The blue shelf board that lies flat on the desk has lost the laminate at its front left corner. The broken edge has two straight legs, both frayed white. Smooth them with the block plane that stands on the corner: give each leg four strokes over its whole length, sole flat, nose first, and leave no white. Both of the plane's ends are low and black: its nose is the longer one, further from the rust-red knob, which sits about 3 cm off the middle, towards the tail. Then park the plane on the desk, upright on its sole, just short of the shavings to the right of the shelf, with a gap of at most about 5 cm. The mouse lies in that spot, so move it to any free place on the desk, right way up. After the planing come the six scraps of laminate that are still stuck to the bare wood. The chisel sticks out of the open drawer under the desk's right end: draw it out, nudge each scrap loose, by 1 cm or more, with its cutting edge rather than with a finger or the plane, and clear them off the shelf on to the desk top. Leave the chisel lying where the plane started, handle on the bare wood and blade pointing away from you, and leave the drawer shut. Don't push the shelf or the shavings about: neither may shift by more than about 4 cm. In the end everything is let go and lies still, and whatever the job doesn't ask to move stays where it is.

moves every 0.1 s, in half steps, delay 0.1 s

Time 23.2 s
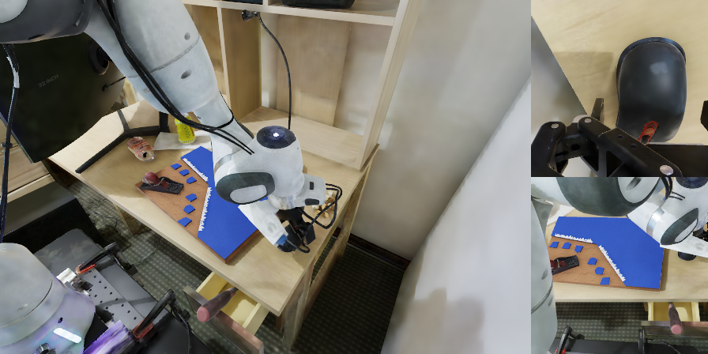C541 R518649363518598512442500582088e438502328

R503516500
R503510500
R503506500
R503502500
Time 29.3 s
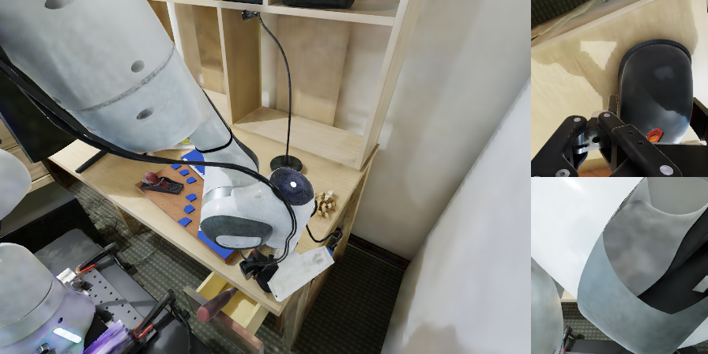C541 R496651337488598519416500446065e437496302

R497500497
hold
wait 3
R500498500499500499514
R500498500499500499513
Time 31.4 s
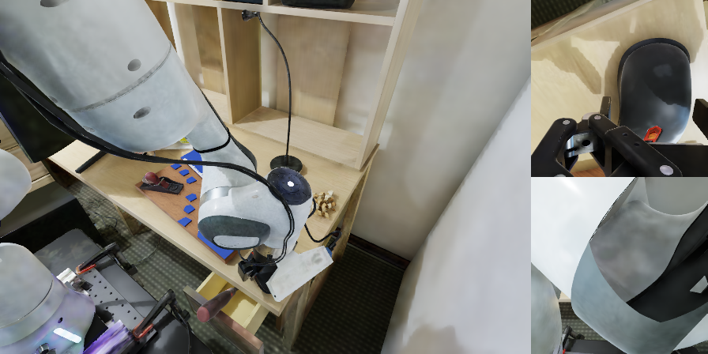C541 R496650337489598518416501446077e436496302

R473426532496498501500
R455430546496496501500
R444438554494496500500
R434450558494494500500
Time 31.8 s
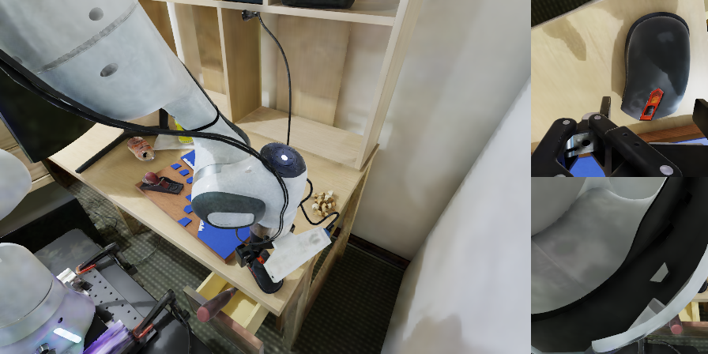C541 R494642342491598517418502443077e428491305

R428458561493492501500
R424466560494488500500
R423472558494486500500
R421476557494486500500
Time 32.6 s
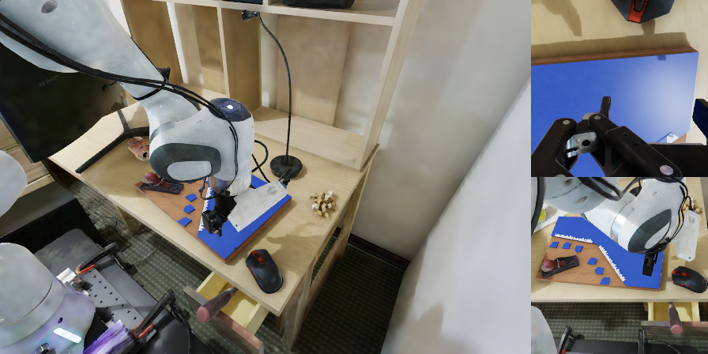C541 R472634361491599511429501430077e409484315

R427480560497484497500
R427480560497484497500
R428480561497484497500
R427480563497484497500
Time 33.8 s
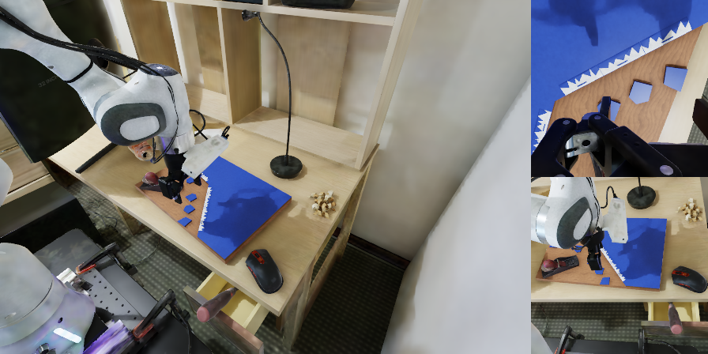C541 R440630385496600505454503411077e389483320

R423478570497484500500
R424476571497484500500
R424476574496484499500
R424476574496482499500
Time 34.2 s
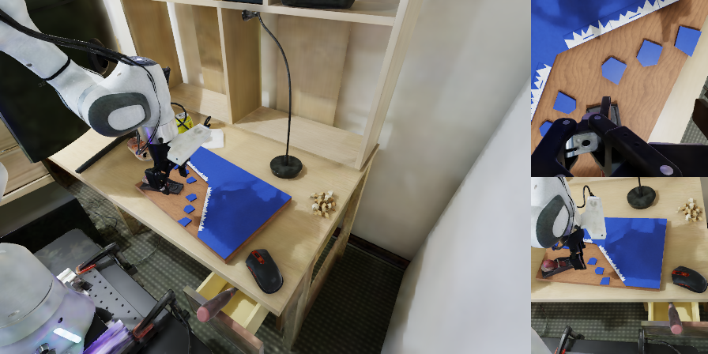C541 R429628393498600504463503407077e385483320

R425478572496484499500
R443480559496488501500
R448482553497490503500
R453484552497492503500
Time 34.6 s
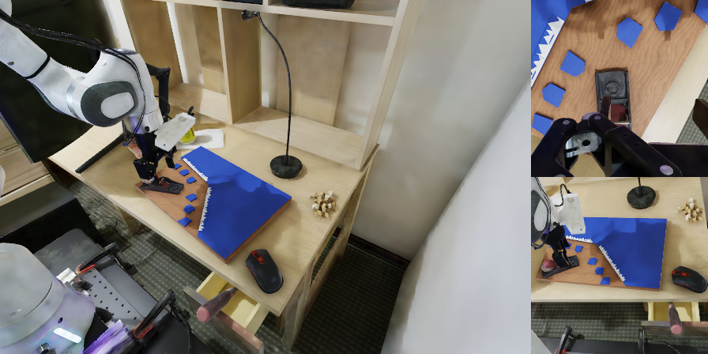C541 R421627399500600502470502405077e383483320

R453486552497492503500
R455488549497494506500
R457488545498496507500
R463490542498498507500
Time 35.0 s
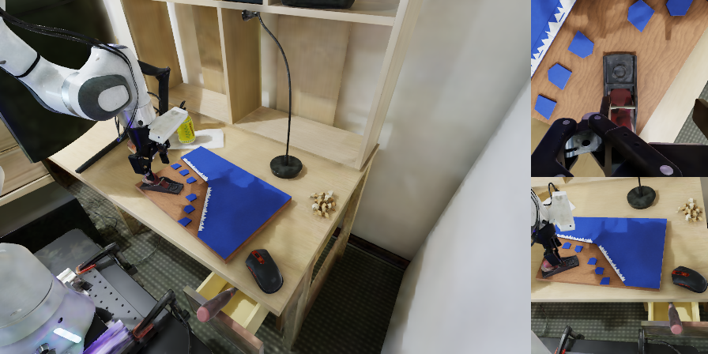C541 R417626403502600502475502403077e383483321

R465490539498498507500
R467490538497498506500
R466490536498498507500
R467490538498498507500
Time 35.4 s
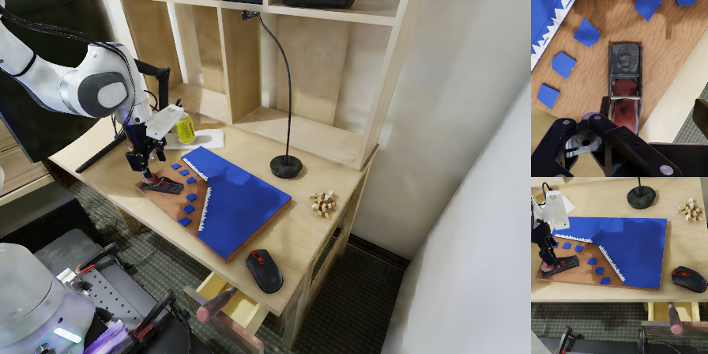C541 R414625405502600501478502403077e383483321

R468492536498498507500
R474492531498500507500
R477492528498502507500
R481492524498502507500
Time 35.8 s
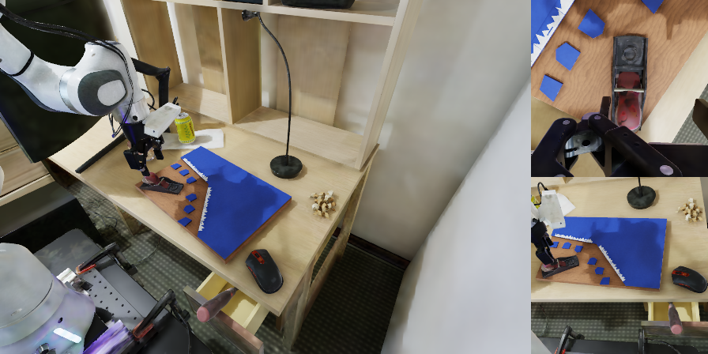C541 R412625407503600501479502402077e384483321

R481492524498502507500
R483492522498502507500
R483492522498502507500
R486492522498502507500
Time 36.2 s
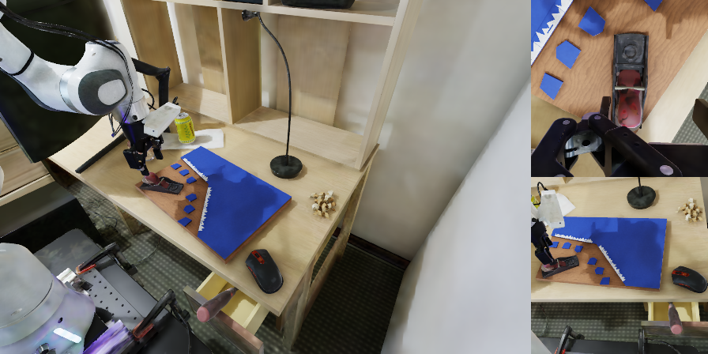C541 R411624408501600501479501402077e385483322

R490496515
R497500508
R500502503
hold
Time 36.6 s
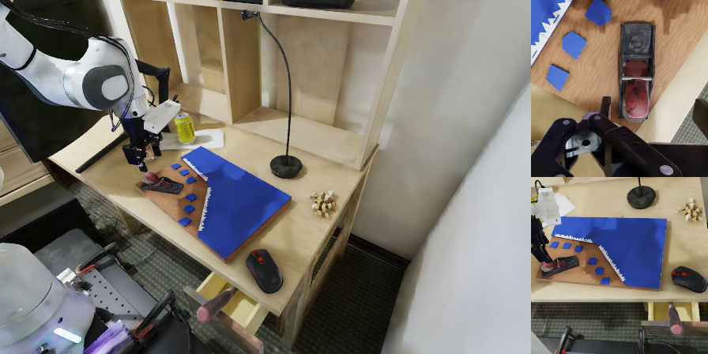C541 R410624410499600500479500402077e388483323

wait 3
R503498497
R503498497
R503498497
R503498497
R503498497
R501522501
R500546506
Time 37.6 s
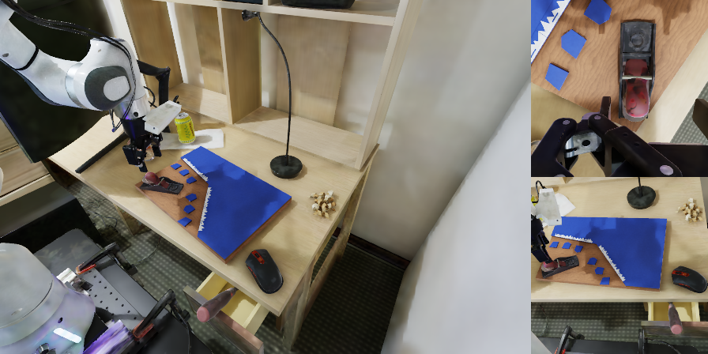C541 R410624410499600500479500402077e390484323

R496574507
R488590514504500507500
R480584517505500514500
R471580517505502517500
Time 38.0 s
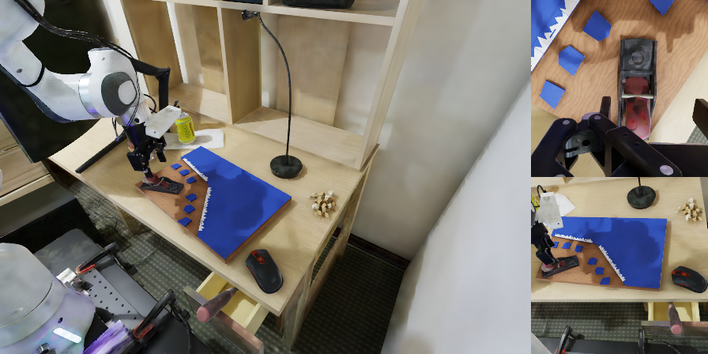C541 R413631409506600498480500402077e399485326

R471566519505502514500
R476554521505502511500
R478546521504500510500
R481538518504500507500
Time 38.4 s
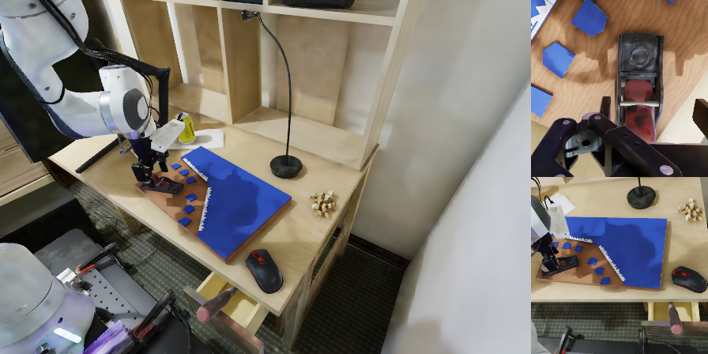C541 R411640409503600498479499402077e411489332

R484532518504500507500
R484530518504500507500
R483530517504500507500
R484530515507500507500
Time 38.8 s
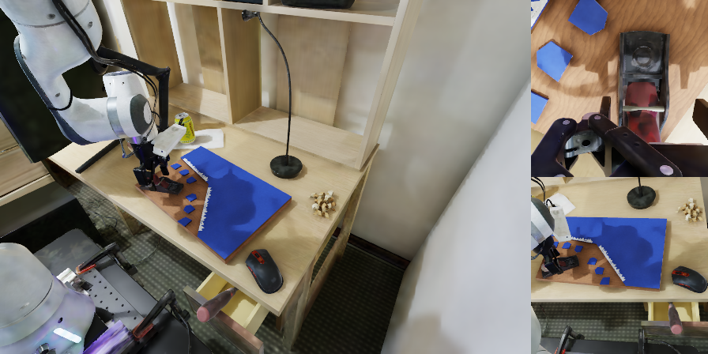C541 R411643409503600498479498402077e415492335

R484528515507500507500
R483522514504500507500
R483516514504500507500
R484512515504500507500
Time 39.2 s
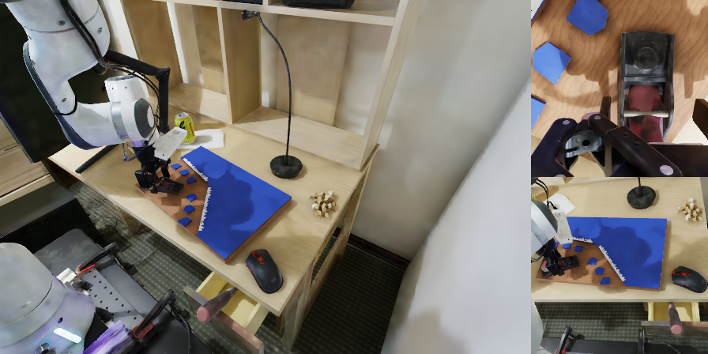C541 R411646410502600498479499402077e416493336

R486510514506500506500
R486510511506500506500
R486510511506500506500
R486508508503500506500
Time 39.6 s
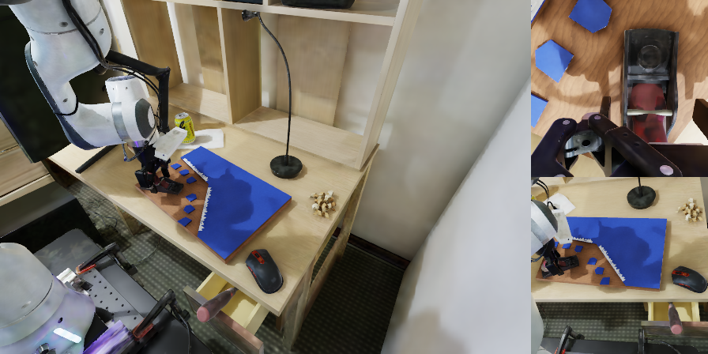C541 R410646411501600499479500402077e417494337

R491506506
R496504504
hold
hold
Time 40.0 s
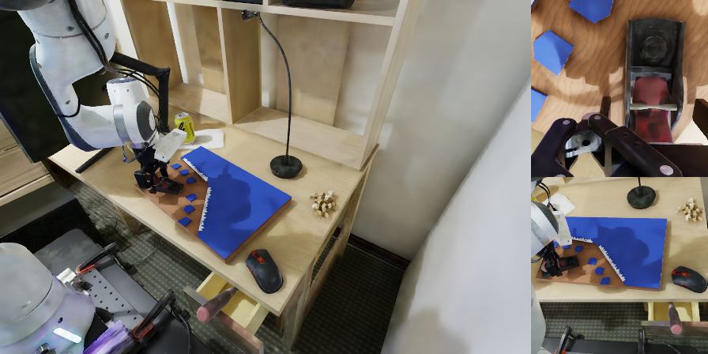C541 R409647411499600500479500402077e418494338

hold
hold
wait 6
R501498499500500500460
R501498499500500500460
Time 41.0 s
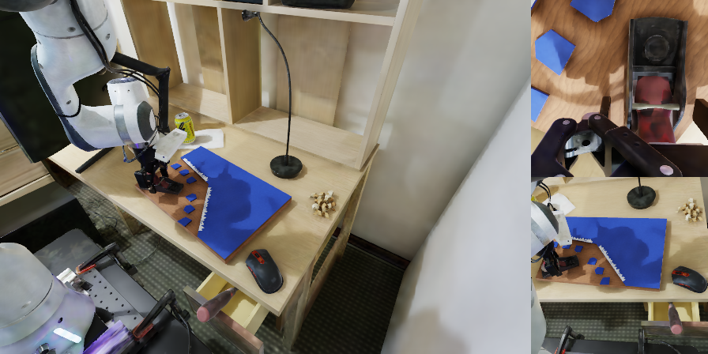C541 R409647412499600500479500402073e419495338

R501498499500500500460
R501498499500500500460
R501498499500500500460
R500498497500500500460
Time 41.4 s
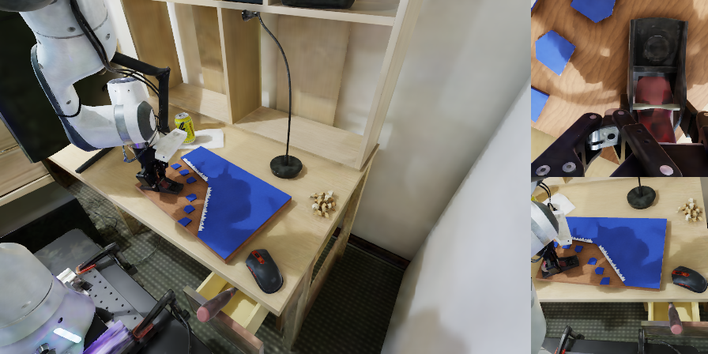C541 R409647412499600500479500402047e419495338

R500498497500500500460
R499498499500500500460
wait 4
R501474499
R504450499
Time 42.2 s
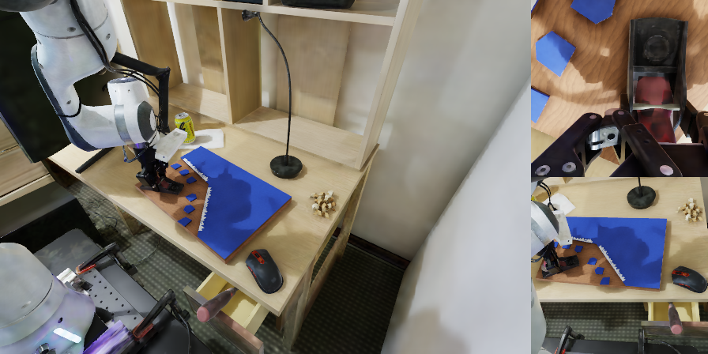C541 R409647412499600500479500402047e418494337

R520446500499514499490
R538450499497526494490
R552468499497540494490
R558482502496548496490
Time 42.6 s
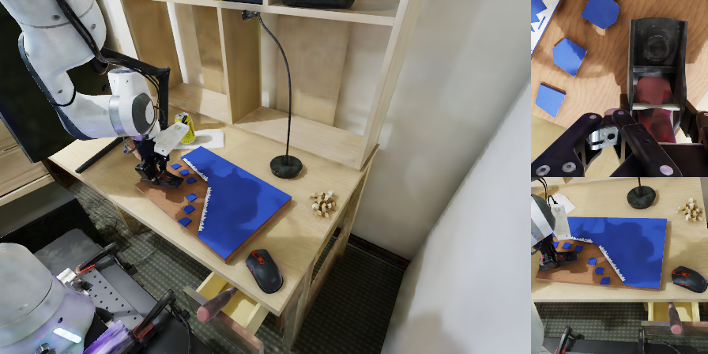C541 R412640414498600502470501405047e416492333

R562492507496554499490
R565496512496558499490
R565498518496560499490
R560500522497562500490
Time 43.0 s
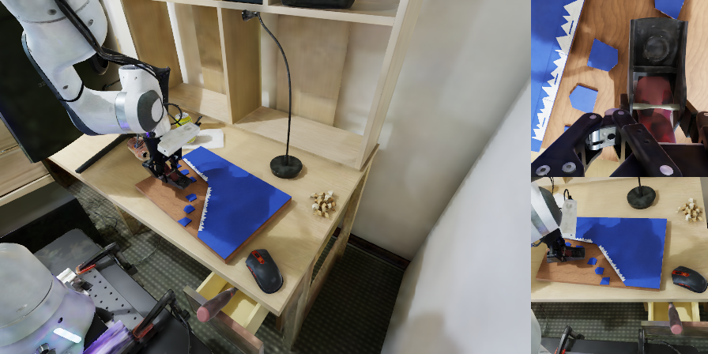C541 R422639414500600502446502416047e415491332

R555502525496562501490
R552506528496560504490
R552508528496560504490
R552510528496560504490
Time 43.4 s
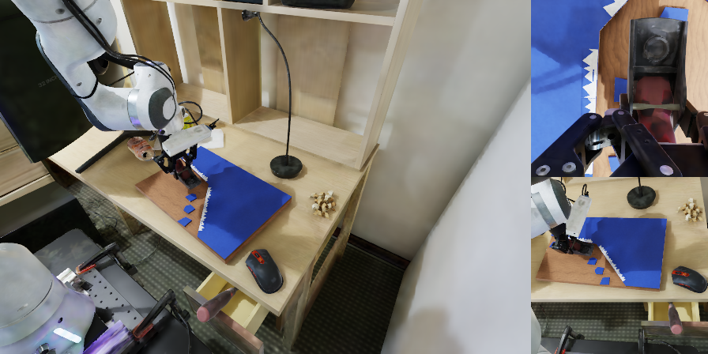C541 R432638416501600503424503435047e417492333

R552512528496560504490
R552514528496560504490
R552514528494560503490
R552514528493560504490
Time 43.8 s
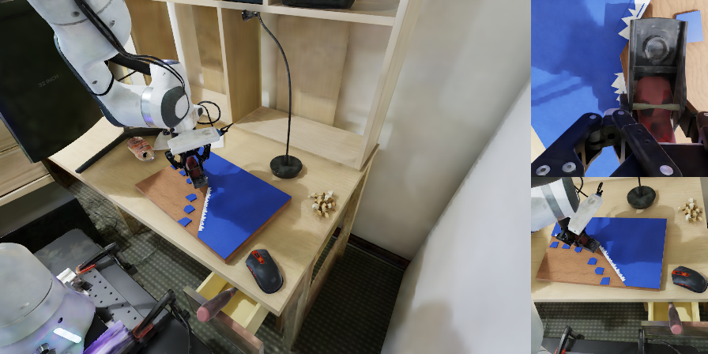C541 R441638419501600503409503459047e420493334

R536514523493544504490
R531514520496540504490
R527514519496536504490
R527514516494536503490
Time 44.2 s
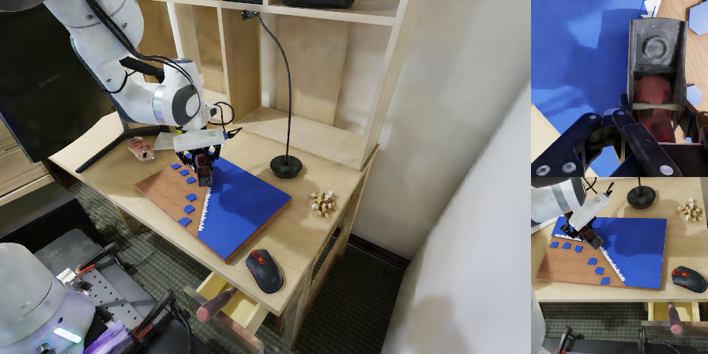C541 R447638421501600503403502478047e422495336

R522514514494532503490
R518518513494526503490
R513522510493522504490
R510526510493518504490
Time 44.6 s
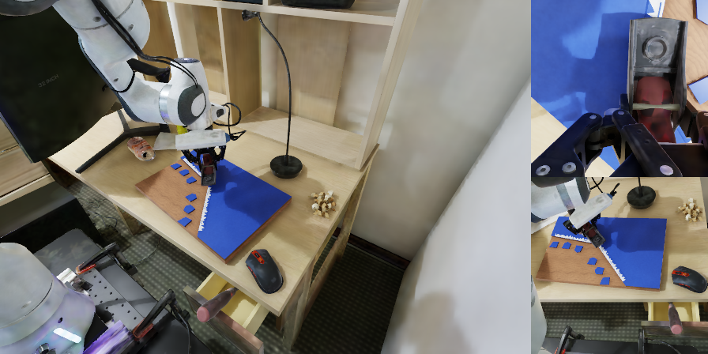C541 R450638422501600503401502489047e423496336

R510528510493518504490
R510528510494516503490
R506524509494512503490
R503520506494510503490
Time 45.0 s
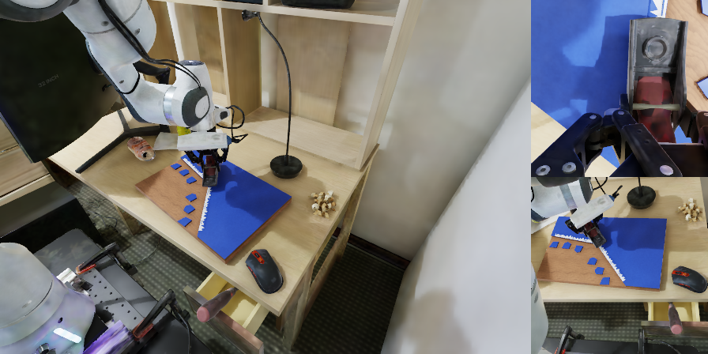C541 R452640423501600503400501495047e424497338

R500516506494508503490
R500514506496506501490
R500514506496506501490
R500514506496506501490
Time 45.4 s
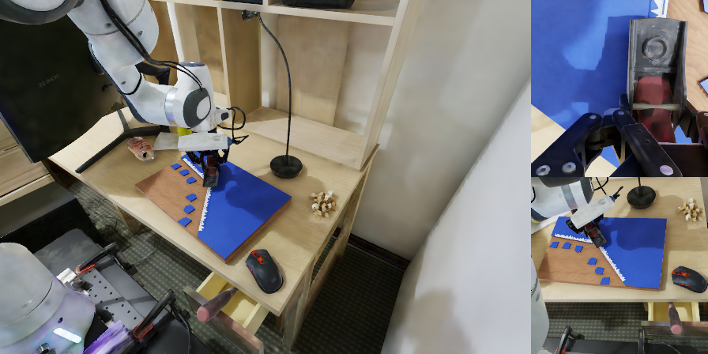C541 R452641423501600503400501496047e425498338

R499512504496504501490
R500510503
R501506501
hold
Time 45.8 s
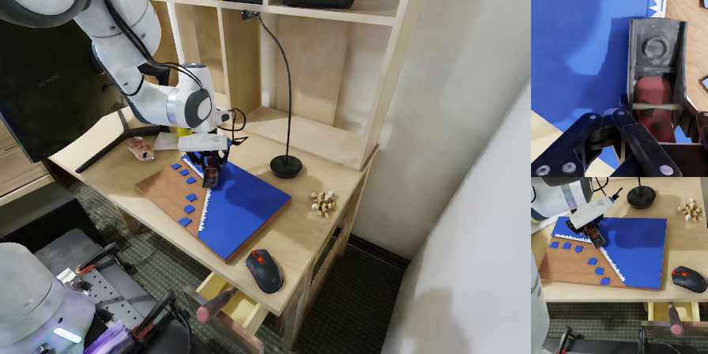C541 R452643424500600501400500498047e425499340

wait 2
R499496499
R497496497
R497496497
R497496497
R497496497
R497496497
R499502496
R497508494
R497514491
R497518489
R499520484
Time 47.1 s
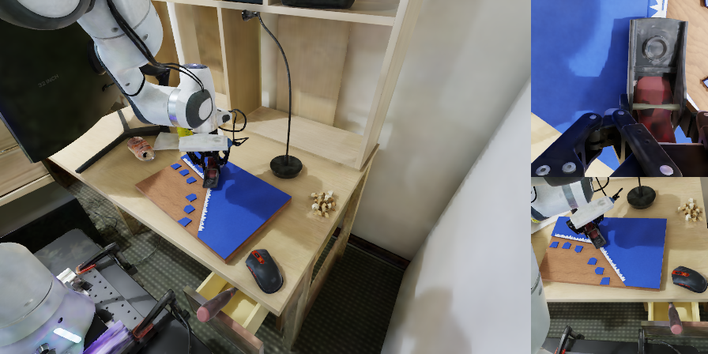C541 R452643424500600500400500498047e426499340

R502520482
R503516475
R503514469
R503508463
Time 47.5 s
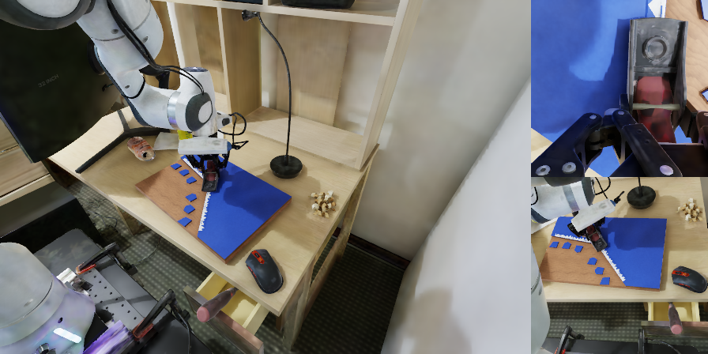C541 R452645421499600499400499499047e426499340

R503504458
R505504448
R505502445
R505500445
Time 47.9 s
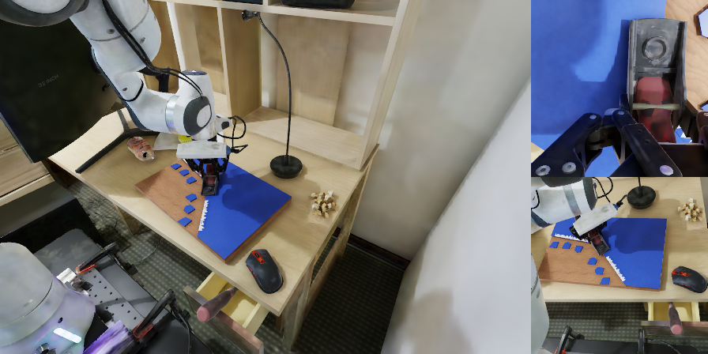C541 R452645416499600499400499500047e425498338

R504500446
R502500445504496499490
R501500446504496499490
R501500446504494499490
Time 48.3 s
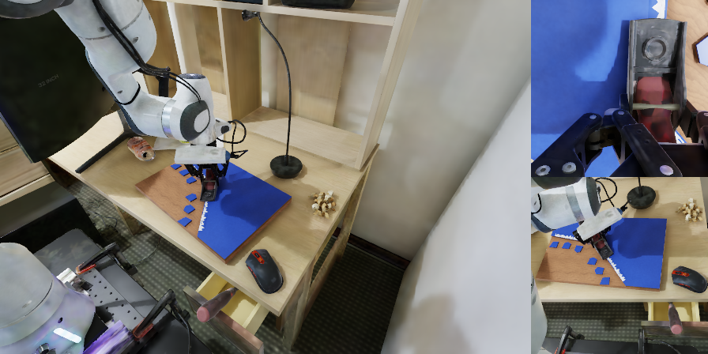C541 R452645411500600499400500501047e424496336

R499498448504494499490
R499498448506494500490
R501498449506496500490
R501498449506496500490
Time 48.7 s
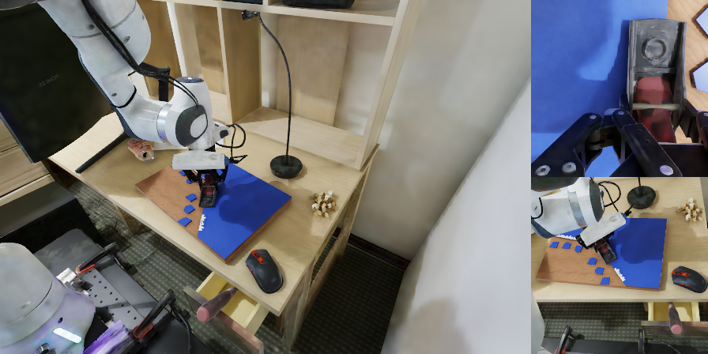C541 R453645404500600498400500501047e422494333

R499498450506494500490
R498498452506494500490
R498498452504494499490
R496498450504494499490
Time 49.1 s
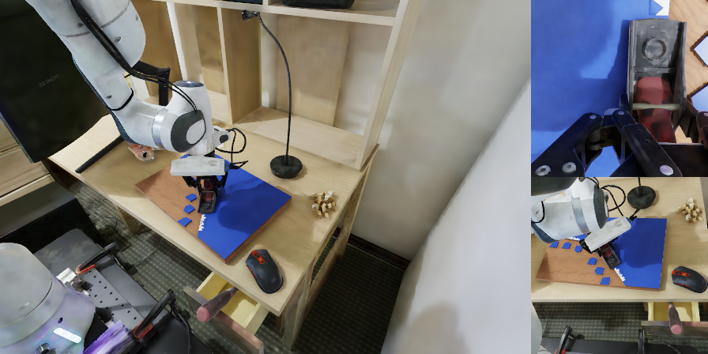C541 R453645398500600498400500500047e421493331

R496498450504496499490
R496498450506496500490
R499498450506496500490
R499498450507494499490
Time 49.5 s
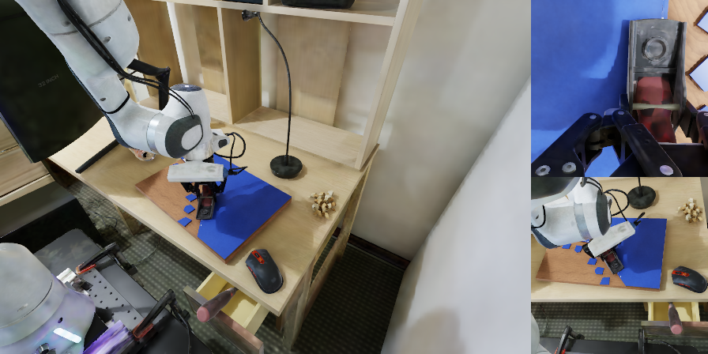C541 R453645392499600498400499501047e420491329

R499498450506494497490
R498498452506494497490
R498496452504494499490
R498496452504496499490
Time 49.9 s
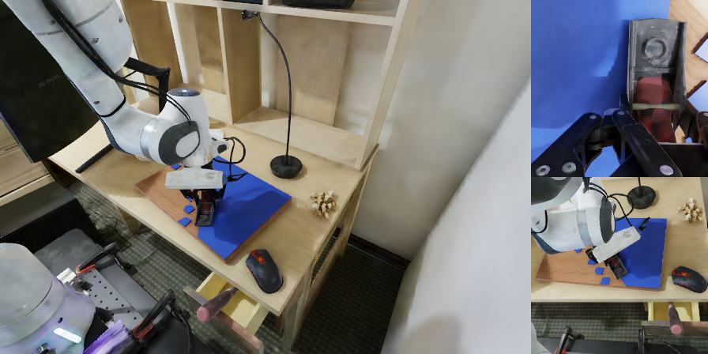C541 R453646385499600498400499500047e418490326

R498496452504496499490
R499496453506494497490
R499496453506494497490
R499496453506494497490
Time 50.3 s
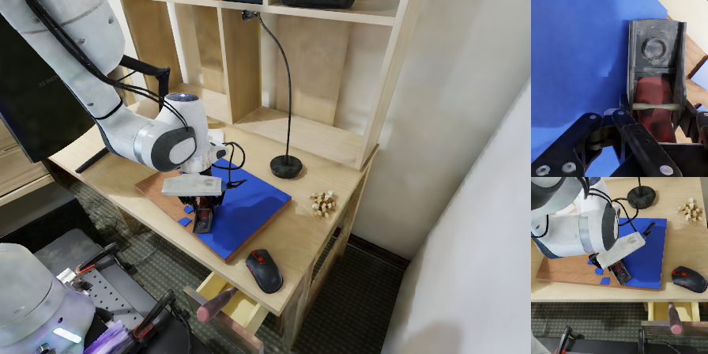C541 R453646380499600498400499501047e416488324

R499496453506494497490
R499496453506494497490
R501496455506496497490
R501496455506496497490
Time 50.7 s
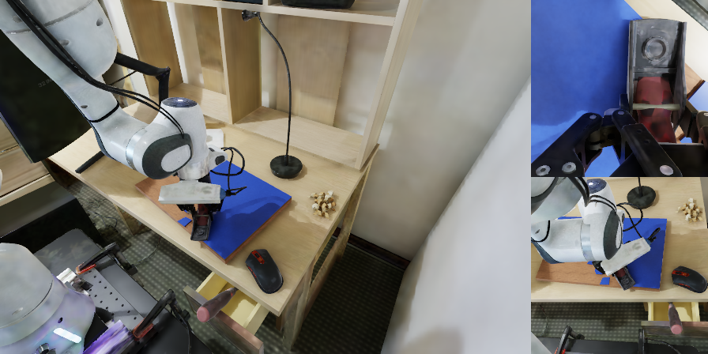C541 R453646374498600498400498500047e414487322

R501496455504494496490
R502496453504494496490
R502496453504494496490
R502496453504494496490
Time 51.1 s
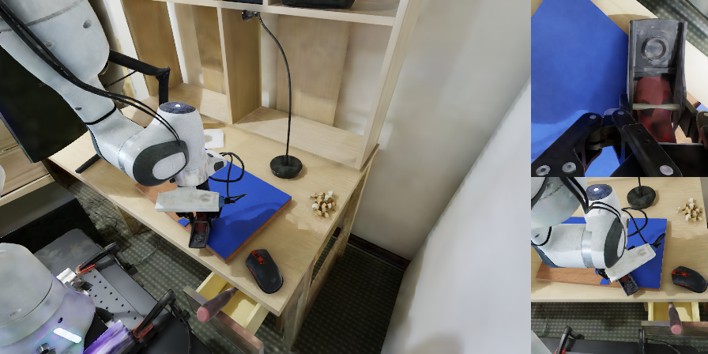C541 R453646368498600498400498501047e412486320

R502496453504494496490
R503484466504494496490
R503472477506496494490
R504462501504494493490
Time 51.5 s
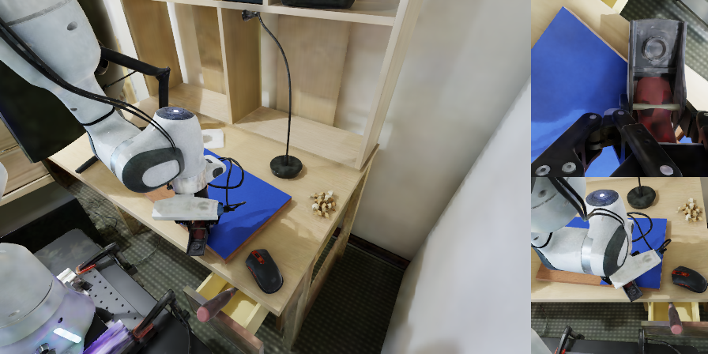C541 R452645363497600499400497501047e410485319

R505454517502494493490
R505458543500494494490
R503464567499494496490
R505472576
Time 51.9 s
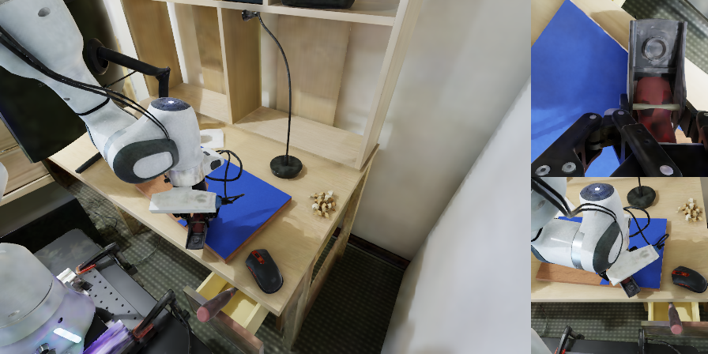C541 R452640368499600500400499499047e404484319

R503482589
R503492595
R504502591
R503508595
